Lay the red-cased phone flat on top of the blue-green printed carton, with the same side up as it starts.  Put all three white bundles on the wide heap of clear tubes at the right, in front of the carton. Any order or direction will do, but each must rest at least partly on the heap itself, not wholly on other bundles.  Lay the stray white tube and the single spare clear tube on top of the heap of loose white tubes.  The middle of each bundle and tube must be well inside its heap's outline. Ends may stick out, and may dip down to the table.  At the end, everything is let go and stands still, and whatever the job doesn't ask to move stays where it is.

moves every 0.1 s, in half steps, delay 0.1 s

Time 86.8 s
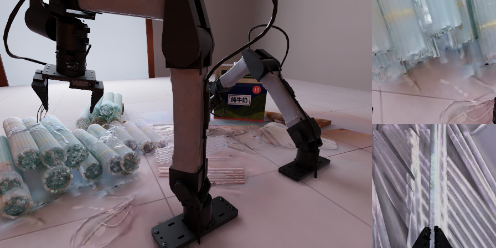C520 R504585506421560485477495597006 L426537379474595520590516540093

R505504491
R505504491
R504506493
R504504493
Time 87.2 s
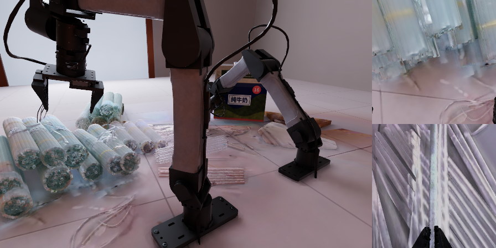C520 R504585506421559484477496597006 L426537379474595520590516540093

R504504493
R504504493
R504504493
R504504493
R504504493
R503504495
R502502497
R502502497
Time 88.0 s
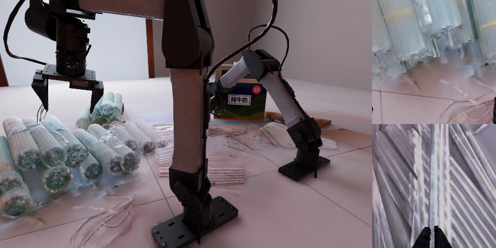C520 R504586505421559483477497597006 L426537379474595520590516540093

R502502497
R502500497498500499514
R502500497498500499514
R502498497498500499509
R502498497
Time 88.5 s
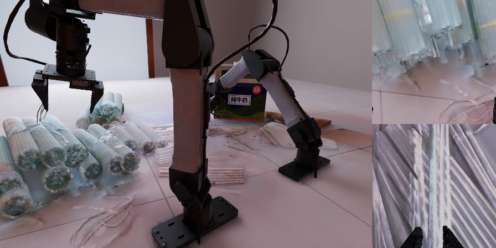C520 R504586505421559483477497597018 L426537379474595520590516540093

R502496497
R502496497
R502476497
R501454498
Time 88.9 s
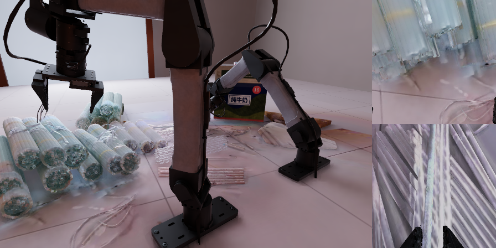C520 R504586505421559483477497597018 L426537379474595520590516540093

R501414498
R500372504
R495332509507502504500
R496350507510502503500
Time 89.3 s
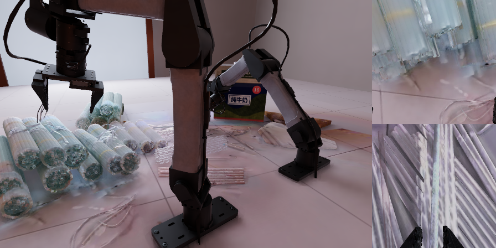C520 R504582504423560481477502597018 L426537379474595520590516540093

R496340502510502503500
R480356495505512499500
R462362489503522495500
R446388481502534492500
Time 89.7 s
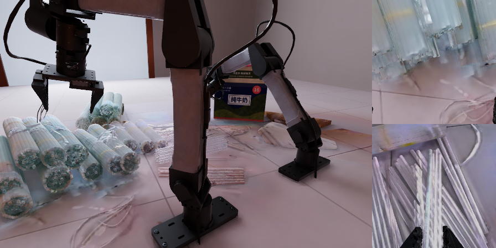C520 R503566507421560483480501598018 L426537379474595520590516540093

R427408477503542490500
R419426479506550490500
R418442488509556489500
R427444498511562490500
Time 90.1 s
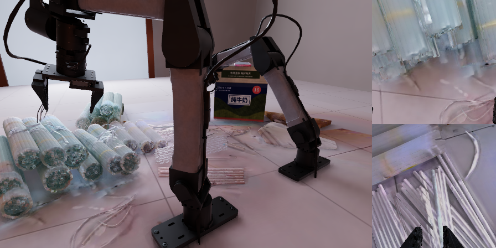C520 R494560499425565491495507600018 L427537379474595520590516540093

R432438501511566493500
R440430499513566494507
R444420496515566498507
R450416493517566499507
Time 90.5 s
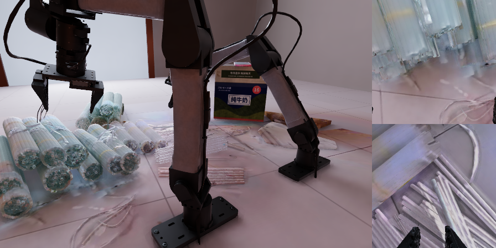C520 R484562493434575506519509598023 L427537379474595520590516540093

R453406493519566500500
R456398487521568501507
R462398482518568501505
R476416469515570498508
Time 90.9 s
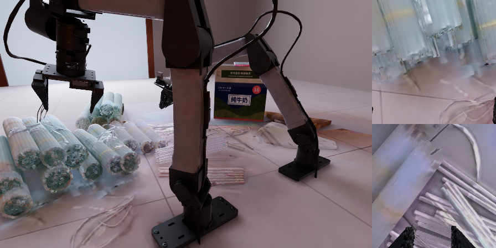C520 R476559485443579522543506590031 L427537379474595520590516540093

R490436463511572493506
R500452458510572492510
R506466455507572488508
R512496453507570485511
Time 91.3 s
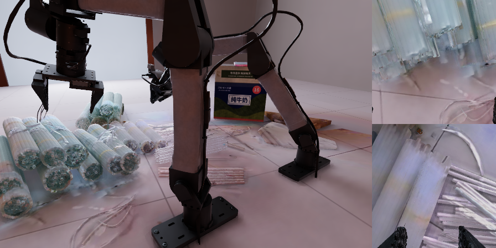C520 R471551474453580537565503576043 L427537379474595520590516540093

R511516455508568486507
R509540477510554487505
R503546499511540493500
R498536520515528498500
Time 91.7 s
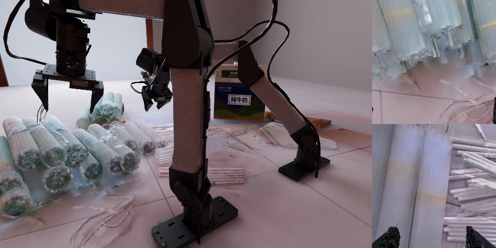C520 R469558463470585543580498559053 L427537379474595520590516540093

R492518525517522503500
R488506523517518506500
R484504523517514506500
R482504522517512506500
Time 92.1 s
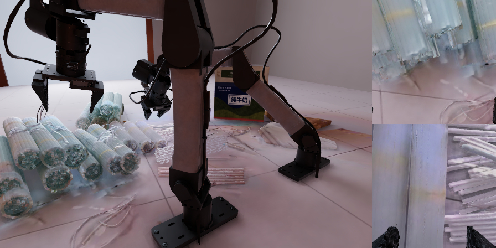C520 R469566463476586544584496554053 L427537379474595520590516540093

R482500522517510506500
R482494522518510509500
R481488524518510509500
R482488522518508509500
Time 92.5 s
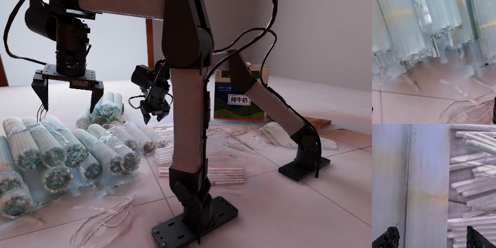C520 R468570464477587544585496553053 L427537379474595520590516540093

R482494522519508507500
R485488521519508507500
R489486519517508506500
R491484518519508504500
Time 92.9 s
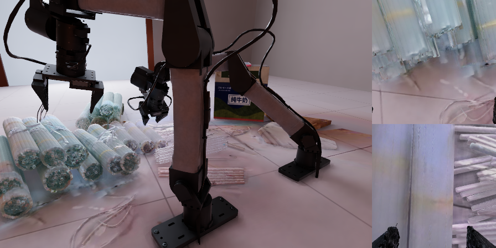C520 R467571464476586545585497553053 L427537379474595520590516540093

R491484518517508503500
R492484516517508503500
R492482516516508505500
R491474518517508506500
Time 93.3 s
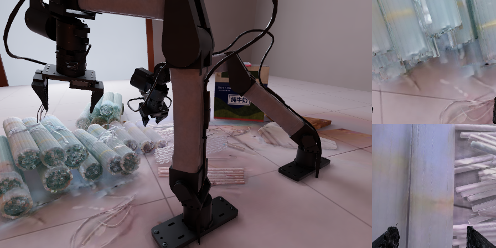C520 R467573464476586545585496553053 L427537379474595520590516540093

R491472518517508506500
R491472518517508506500
R491472518517508506500
R491472518517508506500
R491472518517508506500
R491474518516508508500
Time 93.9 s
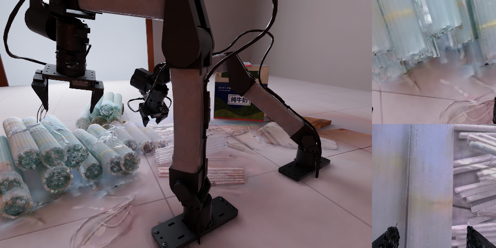C520 R467572465477586546585495552053 L427537379474595520590516540093

R492476516515506507500
R494480510510504506500
R497484505507504504500
R498486503506502501500
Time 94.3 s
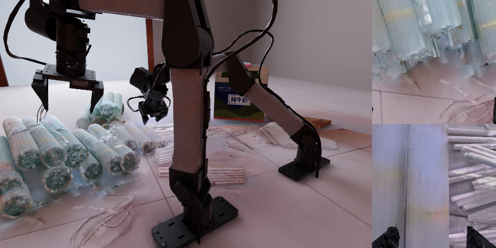C520 R466571466476583550586495550053 L427537379474595520590516540093

R499486502506502501500
R499486502
R499486502
R499486502
R499488502
R499488502
R497488501
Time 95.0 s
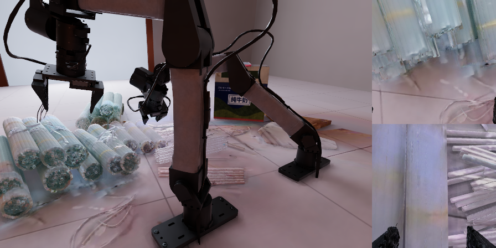C520 R466571467476583550587495550053 L427537379474595520590516540093

R498488499
R498488499
R497502498
R497514498
R499538497
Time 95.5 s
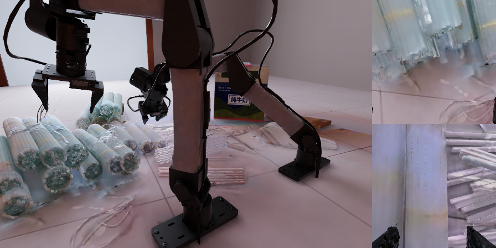C520 R466571467476583551587495549053 L427537379474595520590516540093

R504558498
R504556500
R499542502504500505500
R506536501
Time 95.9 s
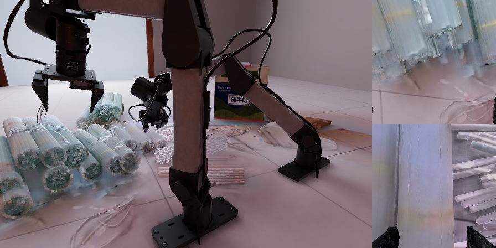C520 R467581467477583551587494549053 L427537379474595520590516540093

R505524503
R500508504504500505500
R498496503503500507500
R498490503
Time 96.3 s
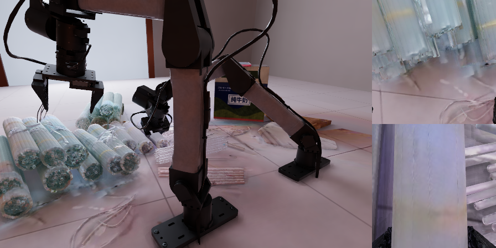C520 R468587467477583551587493549053 L427537379474595520590516540093

R501490503
R501490503503500502460
R502490501502500501460
R502490501502500501460
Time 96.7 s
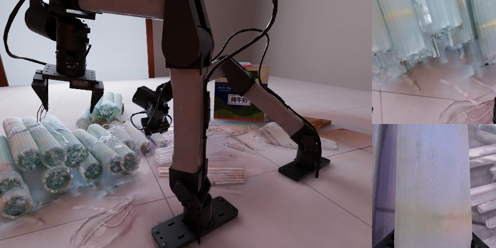C520 R467588467476583551587494549045 L427537379474595520590516540093

R503490502502500501460
R506472501502500501460
R508452498
R515410495
R522368495
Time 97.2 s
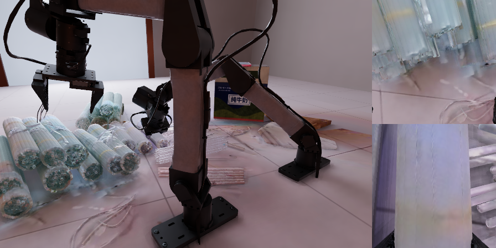C520 R468588467477583551587494549044 L427537379474595520590516540093

R526332492
R519344495503500507490
R523336493505500508490
R548346501502504504490
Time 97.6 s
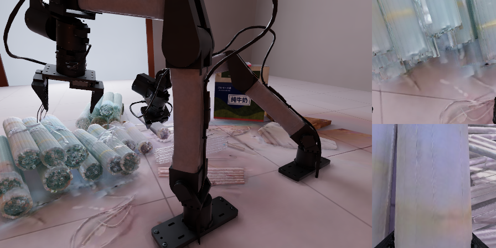C520 R468574466477583551587494549044 L427537379474595520590516540093

R573346511502510501490
R567374510502510501490
R576396525503514502490
R588422539503520502490
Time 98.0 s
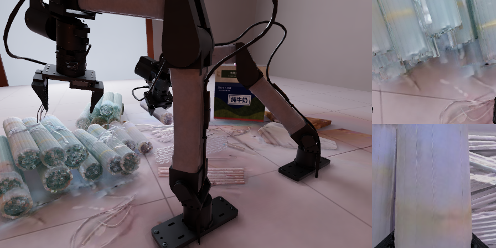C520 R473560466477583551588494548044 L427537379474595520590516540093

R589442542504520500490
R594454545504522500490
R594458545505522503490
R584456539506520506490
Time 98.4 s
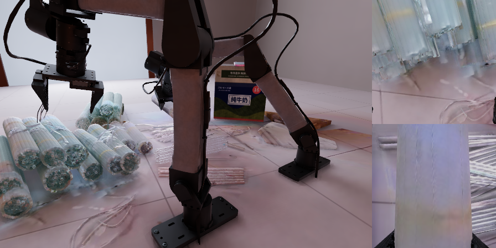C520 R484557471484584552591492540044 L427537379474595520590516540093

R582450543508522510490
R581446544509524512490
R588450544509526512490
R592452544510528511490
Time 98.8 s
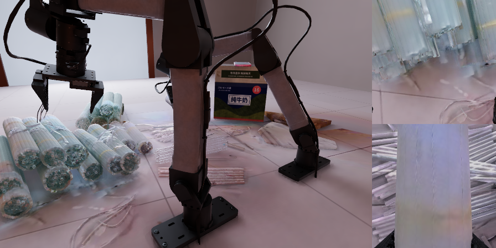C520 R497558476491585552595491531044 L427537379474595520590516540093

R596456542510528511490
R597458540510528511490
R576458529510522511490
R575458527511522509490
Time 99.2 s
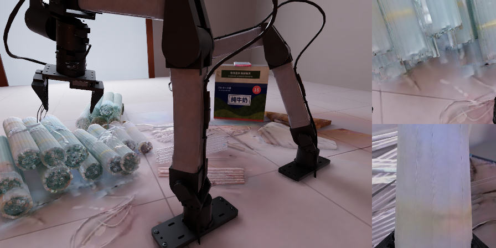C520 R510557481498585553598491519044 L427537379474595520590516540093

R581462525509522508490
R598466524509526505490
R583464522510522506490
R582464519510522506490
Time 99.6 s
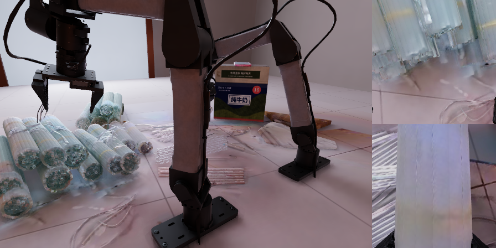C520 R521557484503584554599491508044 L427537379474595520590516540093

R585466514510522506490
R601470514510526506490
R585468514510524506490
R583468510510524506490
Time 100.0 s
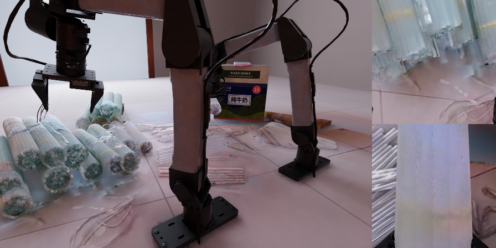C520 R533557485508584554600492498044 L427537379474595520590516540093

R585472507509524505490
R604478502508526502490
R588474502508522502490
R587474499510522503490
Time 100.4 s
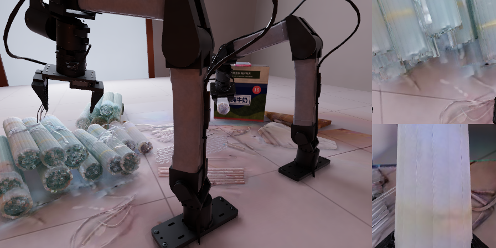C520 R545557486514584553599492487044 L427537379474595520590516540093

R587476495510522503490
R604482490509526501490
R580478495509520501490
R580478492509520501490
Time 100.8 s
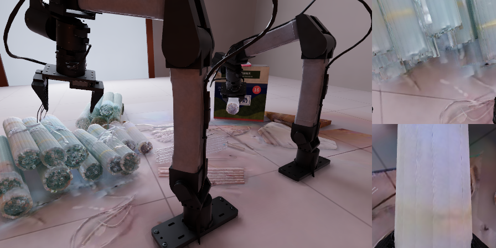C520 R556557485519584552597493476044 L427537379474595520590516540093

R585482486507522500490
R597486482505524499490
R604484479507526500490
R604486474505526499490
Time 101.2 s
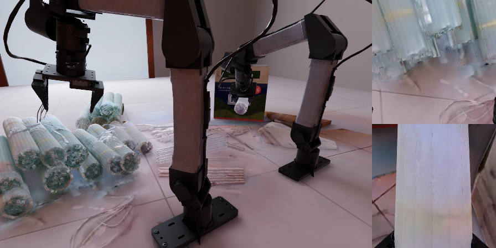C520 R567557484523583550594494466044 L427537379474595520590516540093

R591488473505522499490
R590490471504522498490
R595492466502522497490
R581492470502518497490
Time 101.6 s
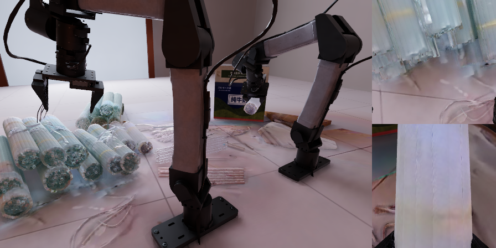C520 R579557481528583548589495455044 L427537379474595520590516540093

R583492464502518497490
R584496457500518496490
R595500452499520495490
R593498451499518495490
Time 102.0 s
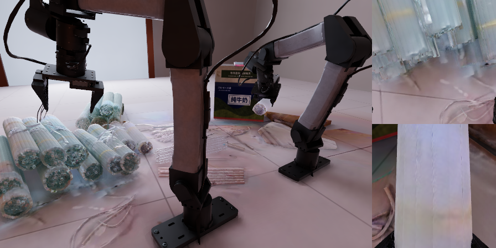C520 R591557478534582546583497444044 L427537379474595520590516540093

R586500451497514493490
R579502450496512495490
R572504450495512497490
R565504451495510497490
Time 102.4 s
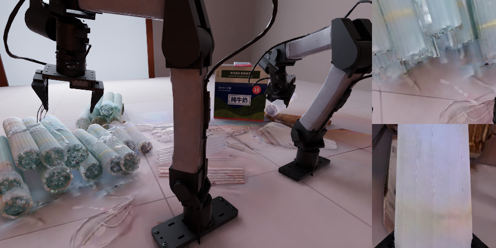C520 R604557473540581542575497434044 L427537379474595520590516540093

R560506452494508499490
R555506452494506499490
R551508454494504499490
R548508456496504500490
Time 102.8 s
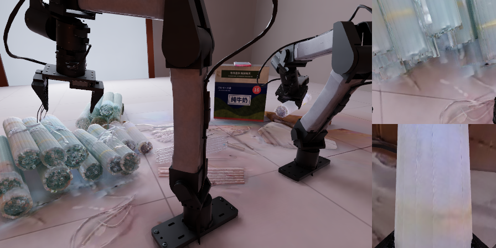C520 R614557468545581538569496428044 L427537379474595520590516540093

R544512461495504501490
R542512465497504501490
R540518468499502502490
R538522472502502501490
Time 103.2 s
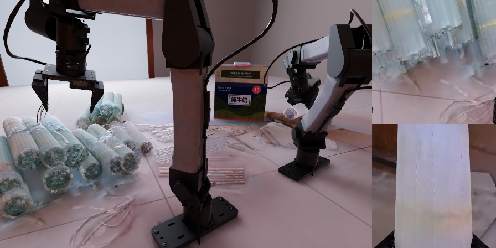C520 R622559463547582532563494423044 L427537379474595520590516540093

R538532476504502500490
R536540482504500500490
R531556488505498499490
R523560497508496498490
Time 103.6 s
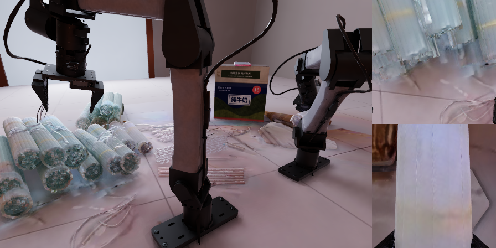C520 R629566457548583527558492419044 L427537379474595520590516540093

R513550506510494499490
R508536514513494498490
R505528519513494498490
R502530515511494497490
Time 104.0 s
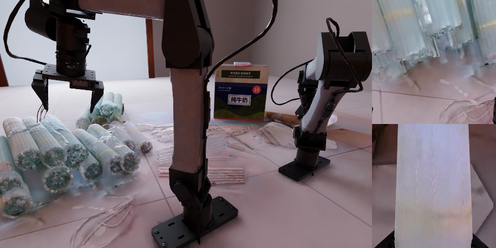C520 R631575456548583526557492418044 L427537379474595520590516540093

R501528510508494498490
R501520510508494498490
R501512510507494500490
R500512507505496499490
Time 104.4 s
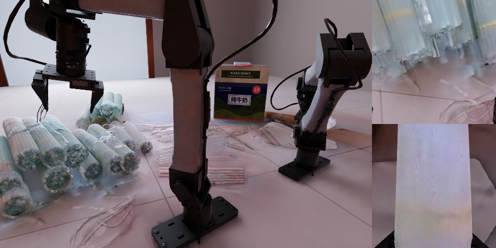C520 R631580456549583528558493419044 L427537379474595520590516540093

R500514504505496499490
R499518502504496500490
R499518502504496500490
R500512504504496500490
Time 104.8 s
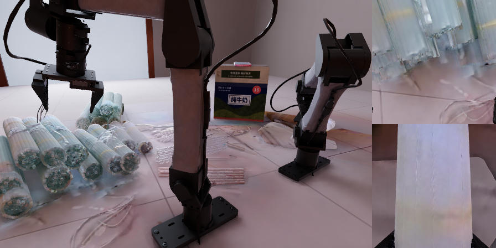C520 R631582457549583528558494419044 L427537379474595520590516540093

R500506504505496499490
R500502504505496499490
hold
hold
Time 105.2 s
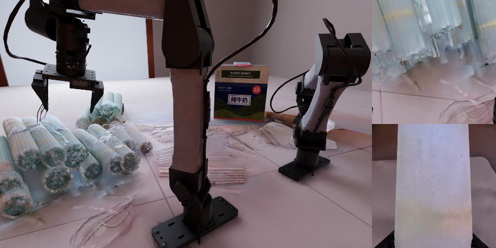C520 R631583457549582529558494419044 L427537379474595520590516540093

hold
hold
hold
R499496502
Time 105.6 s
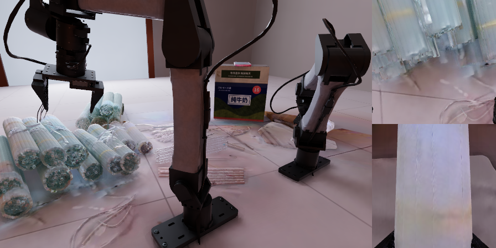C520 R631584457549582529559494419044 L427537379474595520590516540093

R501494503
R501496503
hold
hold
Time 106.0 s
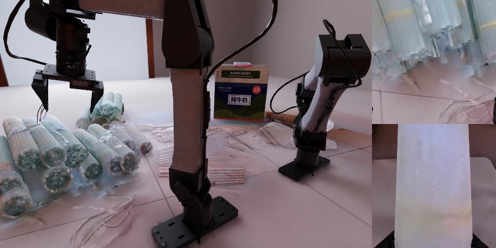C520 R631583457549582531560495420044 L427537379474595520590516540093

R500498500500500500514
R501498498500500500514
R501496498500500500513
R500496500
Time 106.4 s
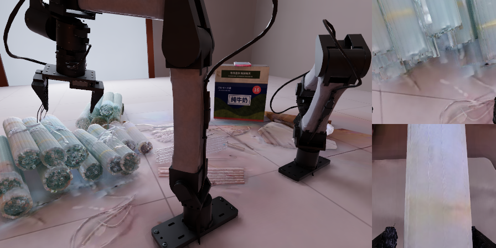C520 R631583457549582531560495420056 L427537379474595520590516540093

R500494500
R500494500
R500484500
R500474500
R498448499
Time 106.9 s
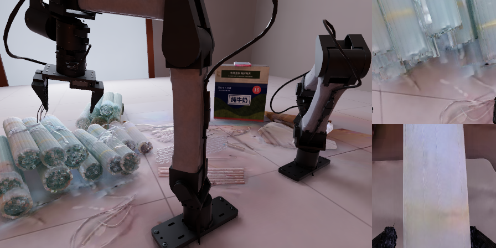C520 R631583457549581531560495420057 L427537379474595520590516540093

R498424499
R499402497
R497398489493500503500
R489400484488500504500
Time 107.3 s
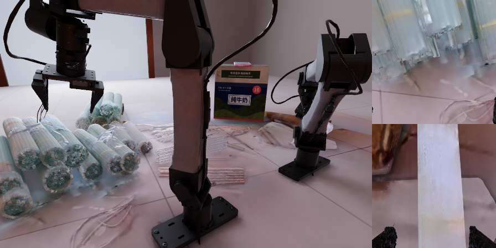C520 R632570460550579535560498420057 L427537379474595520590516540093

R480402483487498506500
R464424490487494506500
R454450495486492503500
R447480498485494505500
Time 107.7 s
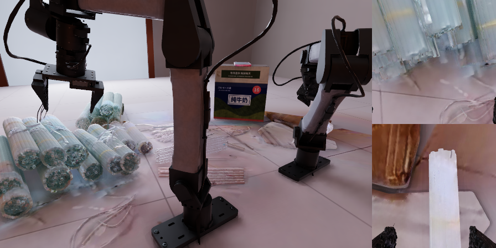C520 R630554462549579538562500422057 L427537379474595520590516540093

R453490500487498502500
R458492503491500499500
R460490508494500499500
R459490513495500497500
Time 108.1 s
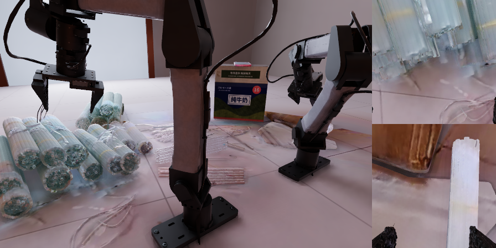C520 R621553465544581539568498427057 L427537379474595520590516540093

R460490516498500496500
R458490519498500496500
R457490521500500496500
R452490525500498496500
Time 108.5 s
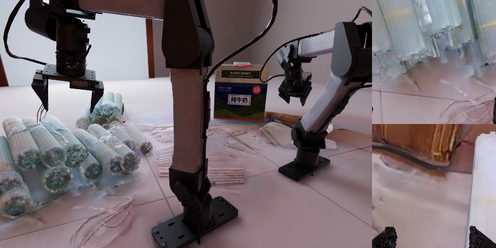C520 R613553469541582541573498432057 L427537379474595520590516540093

R451490527500498496500
R445488532503496495500
R442486537503496495500
R436486543506494494500
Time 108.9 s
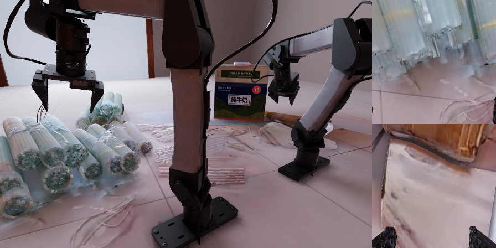C520 R604554474538582543578497437057 L427537379474595520590516540093

R433486548508494495500
R451486538508498495500
R450484540508498495500
R444484543509496496500
